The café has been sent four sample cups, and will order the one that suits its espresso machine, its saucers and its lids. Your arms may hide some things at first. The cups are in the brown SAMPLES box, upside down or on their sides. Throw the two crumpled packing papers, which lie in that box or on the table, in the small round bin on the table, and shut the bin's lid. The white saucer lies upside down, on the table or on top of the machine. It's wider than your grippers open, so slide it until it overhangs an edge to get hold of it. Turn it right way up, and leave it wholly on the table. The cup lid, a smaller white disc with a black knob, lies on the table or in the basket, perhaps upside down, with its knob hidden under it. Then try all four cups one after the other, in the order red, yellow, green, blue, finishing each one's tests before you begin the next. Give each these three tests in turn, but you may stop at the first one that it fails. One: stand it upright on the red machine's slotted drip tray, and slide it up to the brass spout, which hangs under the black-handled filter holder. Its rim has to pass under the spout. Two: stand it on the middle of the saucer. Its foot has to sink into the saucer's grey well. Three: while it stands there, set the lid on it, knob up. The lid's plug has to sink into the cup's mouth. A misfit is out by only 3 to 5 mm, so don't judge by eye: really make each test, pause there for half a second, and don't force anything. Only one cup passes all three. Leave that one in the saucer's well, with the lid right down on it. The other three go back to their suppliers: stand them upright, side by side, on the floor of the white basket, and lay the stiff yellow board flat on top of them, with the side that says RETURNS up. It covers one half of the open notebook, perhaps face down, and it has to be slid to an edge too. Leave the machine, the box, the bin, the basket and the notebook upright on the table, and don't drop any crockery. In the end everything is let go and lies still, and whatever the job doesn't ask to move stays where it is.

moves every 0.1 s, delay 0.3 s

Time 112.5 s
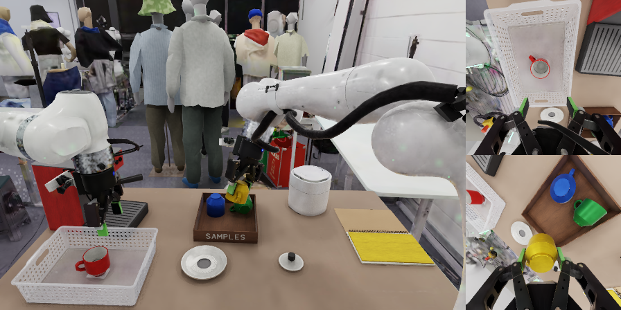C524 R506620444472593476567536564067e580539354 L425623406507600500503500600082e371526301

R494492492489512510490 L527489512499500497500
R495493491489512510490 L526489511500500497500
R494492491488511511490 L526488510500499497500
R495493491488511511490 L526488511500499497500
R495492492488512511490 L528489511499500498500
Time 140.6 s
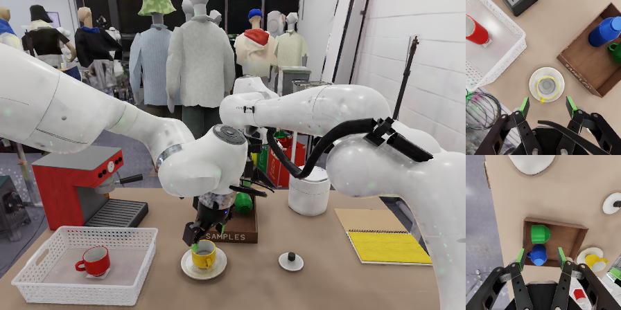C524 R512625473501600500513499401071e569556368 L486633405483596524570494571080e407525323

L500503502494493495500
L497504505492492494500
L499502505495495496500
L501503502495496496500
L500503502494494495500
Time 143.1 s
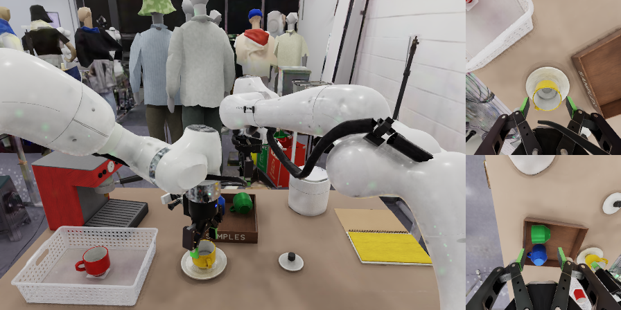C524 R512625473501600500513499401071e569556368 L484644409500600499549501587080e412527328

L500507500
L500508500
L501505500
L500502500501500500460
L500500500501500500460
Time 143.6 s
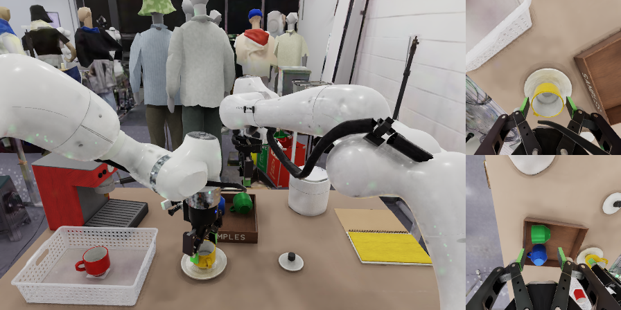C524 R512625473501600500513499401071e569556368 L484648409500600499549501587080e414528329

L499500500500500500460
L500500500500499500460
L499500500500499500460
L499500500500500500460
L500500500500500500460
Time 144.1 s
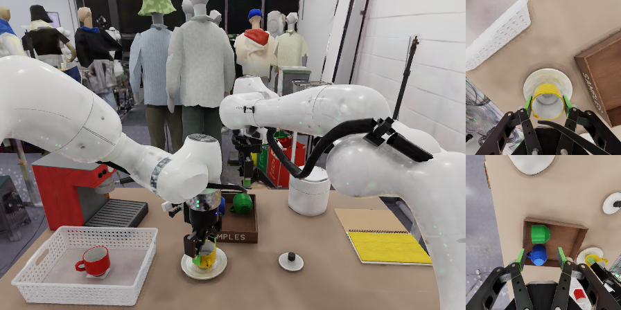C524 R512625473501600500513499401071e569556368 L484649409500600500549500587067e415528329

hold
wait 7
R499503500 L500485500
R499507500 L500470500
R499508500 L499458499
R500507500 L498459499
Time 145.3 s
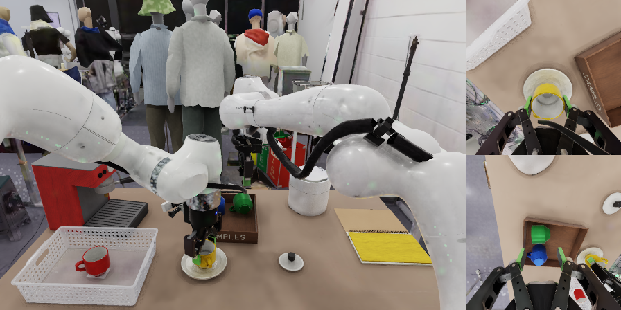C524 R512625473501600500513499401071e569556368 L484649409500600500548500587067e414528329

R500505500 L498465500
R500503500 L500478501
R500504500501499501500 L489480499
R500505500 L479480498
R500506499 L472472497
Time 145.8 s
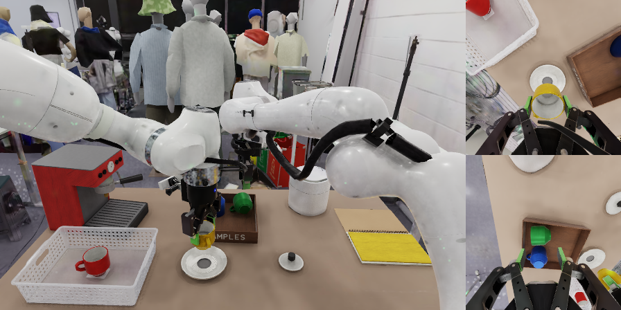C524 R512629473501600499514499401071e569556368 L483631408500600500548500587067e406525325

R499506499 L468480496
R499505499 L467495496
R499507499 L465503497500500499490
R499505500 L477500499
R499504500 L476498498
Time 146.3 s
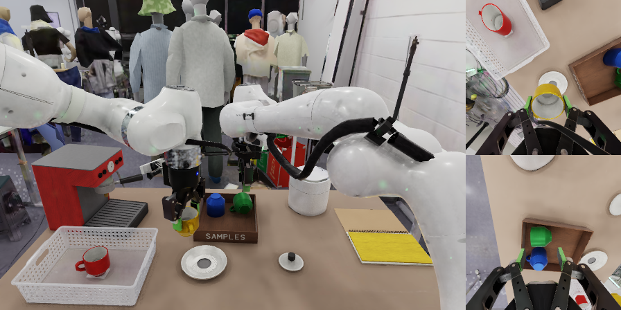C524 R512631473500600500514500401071e569555368 L471621407499600500548501588067e395523321

R499505500 L473500497
R499507500 L463500497500499500490
R499506500 L474497498
R499505500 L477499497
R499505500 L474501497
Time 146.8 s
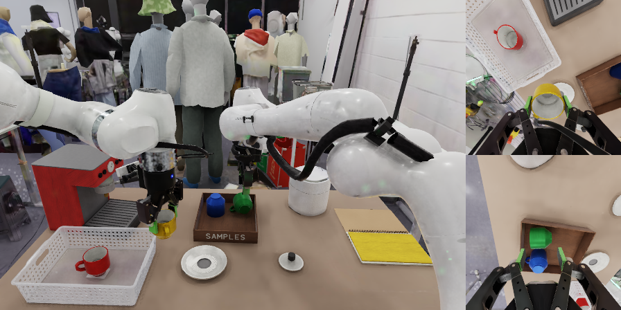C524 R512634473500600500515500401071e569555368 L456622406500600500547500588067e386523316

R499507500 L463500497
R499505500 L473497497
R500504499 L477499497499500499490
R500504499 L474501498
R500506499 L463500498
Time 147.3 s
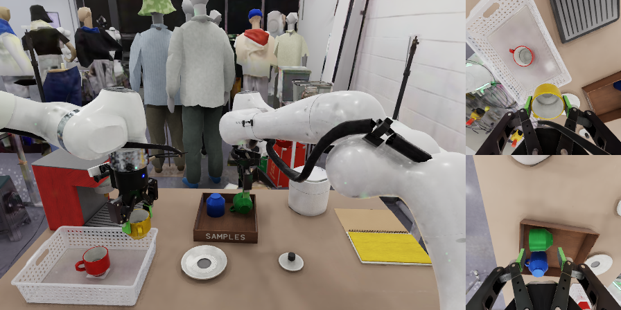C524 R512637473500600500515500401071e569556368 L440621405500600500547500588067e376524309

R499504500 L474498497
R499504500 L477499496
R499505500 L473501498500500500490
R500506500 L463500497
R500504500 L475498497
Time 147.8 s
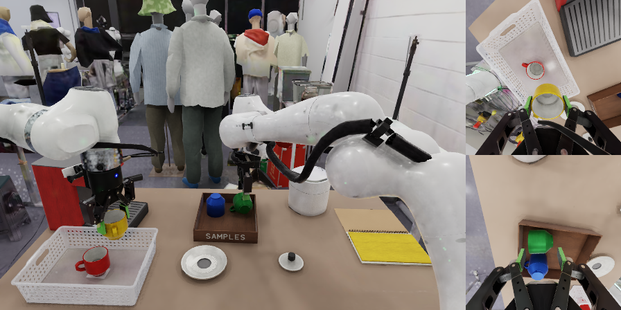C524 R512639473500600500515500401071e569556368 L427621404501600499546500589067e369526302

R500503500 L477499497
R499504500 L473500499500499500490
R499506500 L462500498
R499505500 L475499497
R500504500 L480506496
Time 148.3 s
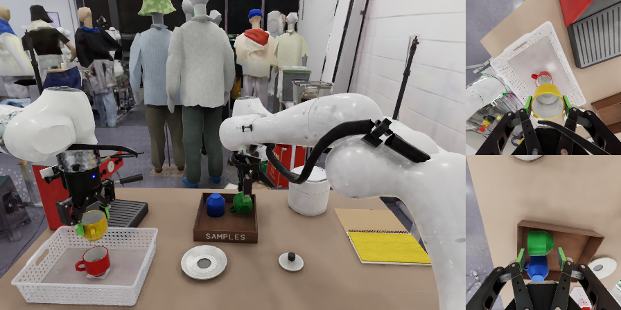C524 R512641473500600500515500401071e569556368 L413622403501600499546500589067e365529296

R500504500 L477514498
R500506500 L467517499
R499506500 L480524500
R499505500 L496531500
R499504499 L504535501
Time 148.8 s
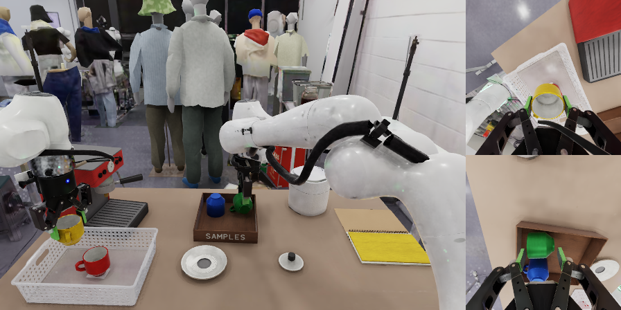C524 R512643473500600500515500401071e569557369 L397625401501600499545500589067e363530291

R500504499 L501525503
R500504500 L499516502
R500503500 L499515501
R499503500 L500517501
R499503500 L500514502
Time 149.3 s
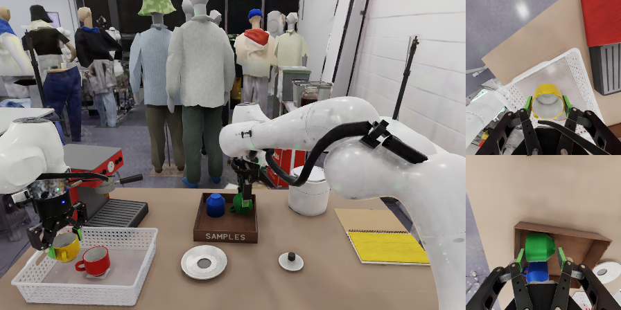C524 R512645472500600500515500401071e568557369 L394638401501600499545500589067e365529293

R499503500 L500509502
L500506501
R500502500 L500506501
R500504500 L500507502
R500505500 L500508502
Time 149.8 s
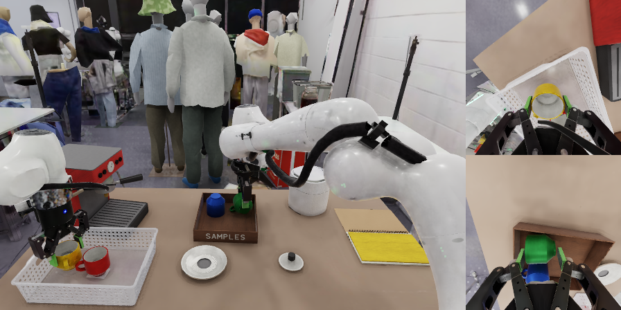C524 R512647473500600500515500401071e568558369 L394645401501600499545500589067e367528297

R499505500 L500508502
R499502500 L501504501
R499500500500499500460 L501501501499500499516
R500500500500499500460 L501500501499500499516
R500500500500500500460 L500499501500500499516
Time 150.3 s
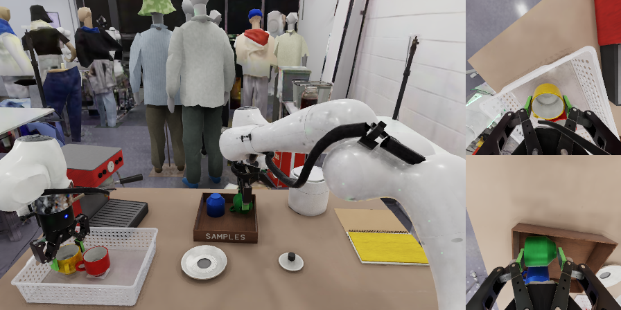C524 R512649473500600500515500401071e568558369 L394648401501600499545500589067e368527299

R500501500500500500460 L500500501500500500510
R500501500500500500460
R500500500500500500460
hold
hold
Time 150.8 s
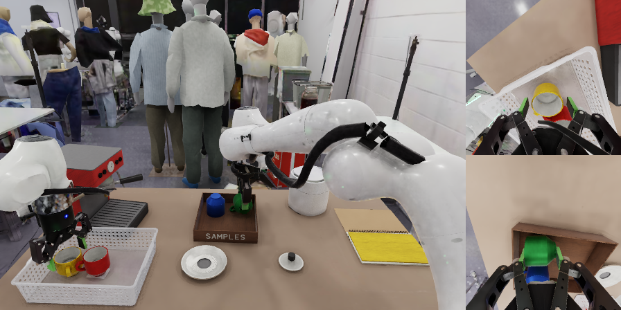C524 R512648473500600500515500401063e568558369 L394648401502600499545500589082e368527299

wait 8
R500485500 L500490500
R500470500 L500479500
R500449499 L502469500
R500440497 L503467499
R497449493497496505490 L507467500501500500500
R495461489496492510490 L510465501502501500500
R495481487495490514490 L519471503503502500500
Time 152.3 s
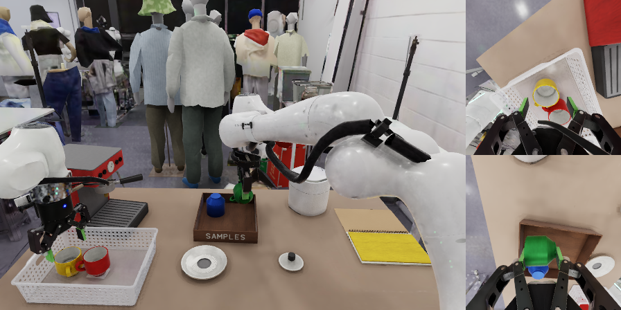C524 R512635473500600501515501401063e569555368 L395640402502600499545500589082e366528295

R496491485495490515490 L527479504504502500500
R495498489497494510490 L522491504503501500500
R495497490497494510490 L521492505503501500500
R492494487496491512490 L524489507504502499500
R496495489496493510490 L523490505504502500500
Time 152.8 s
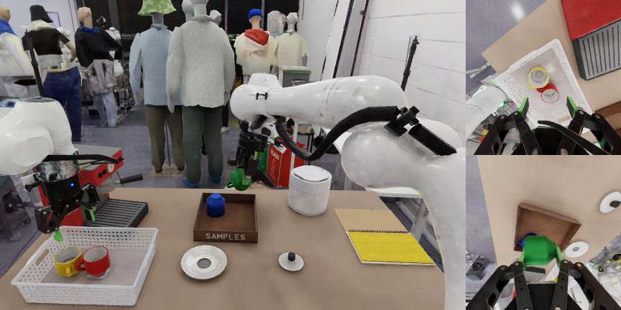C524 R509622467482598492529497404063e574550365 L404626403502600504548496588082e365530291

R500495490497494510490 L523492504504501500500
R492494485496491513490 L525492507504501499500
R495494488497493510490 L523493505504501500500
R499495491497493510490 L523493505503501501500
R493494486496491512490 L525491507505502500500
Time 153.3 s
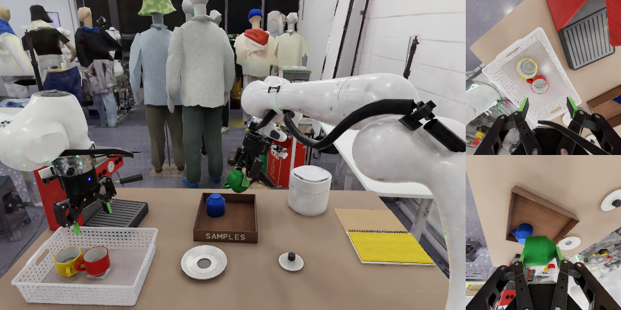C524 R507620462466592483542498409063e579548365 L415621406504599510550490586082e367529292

R495495488496494510490 L523492505504502499500
R498495491497494510490 L523493505503501500500
R493493486496491513490 L526492507504502499500
R495495488496493510490 L524491505504502500500
R498496492496493510490 L523493505504501500500
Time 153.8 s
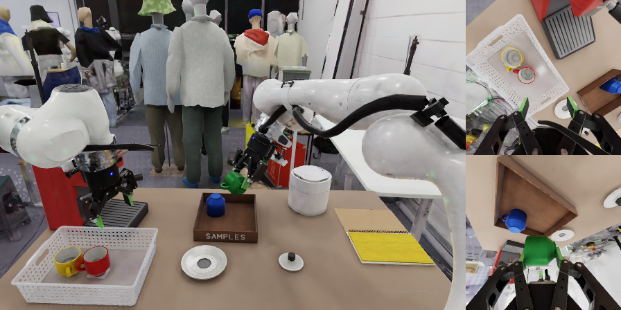C524 R505619457452583472553502415063e583548366 L428617408505599516553484583082e369527295

R493492487496491512490 L524491508505501499500
R494493488496493510490 L523492506504501500500
R498495492497494510490 L524494505503501500500
R494492487496491513490 L526491508504502500500
R495493489496493510490 L523491505504502500500
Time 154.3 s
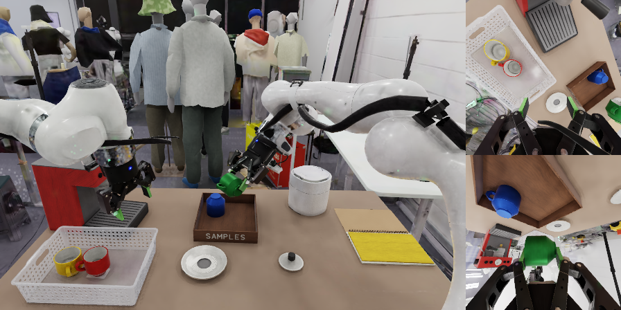C524 R502617450442570459563508423063e586550369 L441613411507597523556477580082e373526298

R498496492497493510490 L523493504503501500500
R495492487497491512490 L525491507505502499500
R495492488496493510490 L522492506504502500500
R497495492496494510490 L523494505504501501500
R496492488496491513490 L525491508504501500500
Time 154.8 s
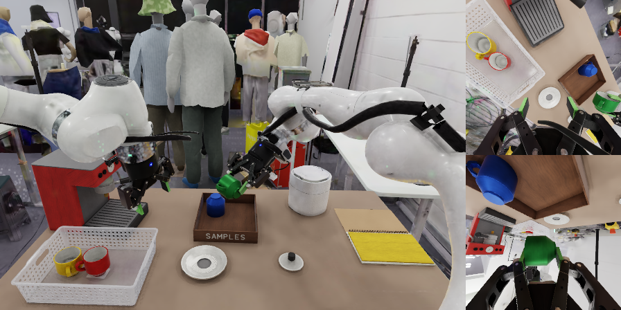C524 R500616445436556448571516431063e589555373 L453609414508595529559472576082e378524302

R497493489496493510490 L523490505504501499500
R497495492497493509490 L523493506504501500500
R496491487497491512490 L524491508505502500500
R496491489496493510490 L523492506504502500500
R497496493496494510490 L523493506503501500500
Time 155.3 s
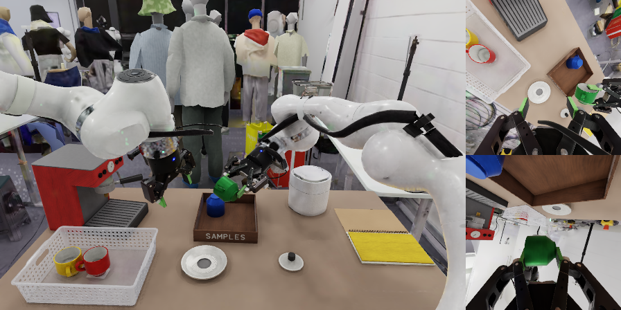C524 R499615440434541437575525438063e590561378 L466605416510594534561467573082e383523305

R498492489497492512490 L523491508504501500500
R497491489497492510490 L522491506504502500500
R497495493497494509490 L518494505503501500500
R498493492497494509490 L514495505503501500500
R498493492497494508490 L516493504504501500500
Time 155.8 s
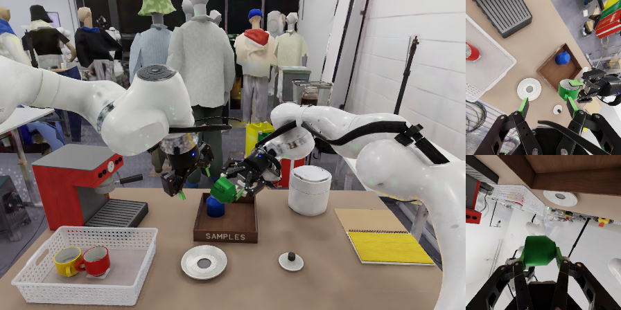C524 R496612434438523425577537448063e590570382 L479601419512591540563462567082e389523309

R498495495498495506490 L513496503
R499494496498496505490 L508497504502500500500
R500494497499497504490 L506496503
R500495497499498504490 L507497502502500500500
R500495497499498503490 L507497503
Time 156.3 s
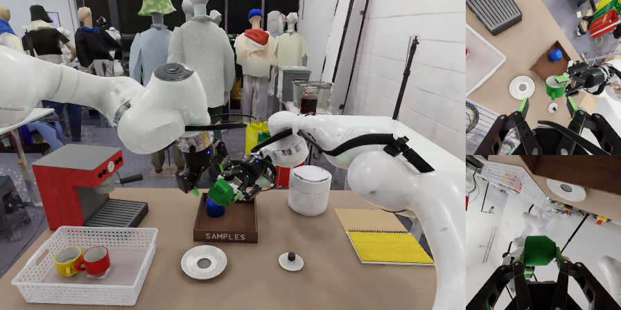C524 R495612430443512419576545453063e588578385 L487598421513589543564459565082e393523312

R500495497499497503490 L506497503502501500500
R500496497499497503490 L506497503
R500496498499498503490 L504498502
R500496499 L502499501
R501495501
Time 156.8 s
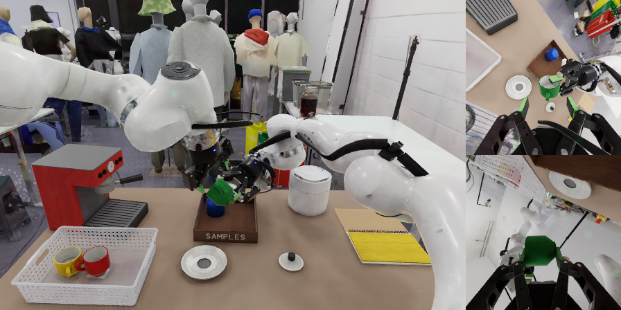C524 R495611428446507416575549455063e586581386 L491597422514588545565458563082e395523313

R501495501
R501496500
R501497499
R501498500
hold
